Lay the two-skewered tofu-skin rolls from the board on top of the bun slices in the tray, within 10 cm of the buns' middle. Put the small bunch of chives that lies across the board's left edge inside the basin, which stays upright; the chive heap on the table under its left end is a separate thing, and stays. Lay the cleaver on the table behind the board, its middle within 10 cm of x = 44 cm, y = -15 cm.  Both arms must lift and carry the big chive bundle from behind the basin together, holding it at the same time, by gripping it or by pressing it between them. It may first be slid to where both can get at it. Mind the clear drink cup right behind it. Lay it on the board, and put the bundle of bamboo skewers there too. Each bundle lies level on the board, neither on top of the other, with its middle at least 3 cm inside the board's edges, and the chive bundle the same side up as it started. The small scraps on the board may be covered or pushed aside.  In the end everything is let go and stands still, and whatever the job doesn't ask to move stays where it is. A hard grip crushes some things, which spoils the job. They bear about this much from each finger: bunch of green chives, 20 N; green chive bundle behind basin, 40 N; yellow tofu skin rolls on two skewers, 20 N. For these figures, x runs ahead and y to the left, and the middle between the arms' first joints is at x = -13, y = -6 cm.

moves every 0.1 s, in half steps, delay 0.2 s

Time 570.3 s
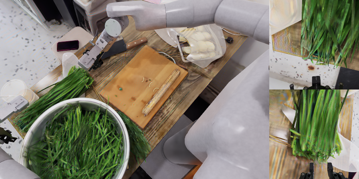C568 R445673348441578480425456549027e561606362 L375676275475596516577529444000e458604224

R499496504
hold
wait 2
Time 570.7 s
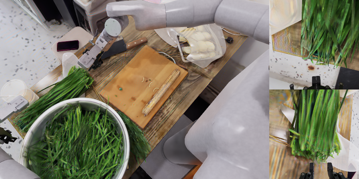C568 R445673348441578480425456549027e561606362 L375676275475596516577529444000e458604224

hold
R494514497 L504514504500502500500
R490528496500498500500 L507528510500504500500
R486546486500498503500 L513546513500508500500
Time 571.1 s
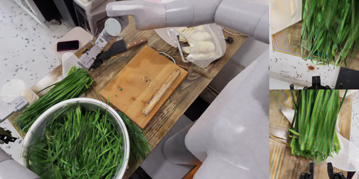C568 R444673349441578481425456549027e561606361 L375677276475595516577530444000e458604225

R484556484500498503500 L516556513500510500500
R492554483 L514554509
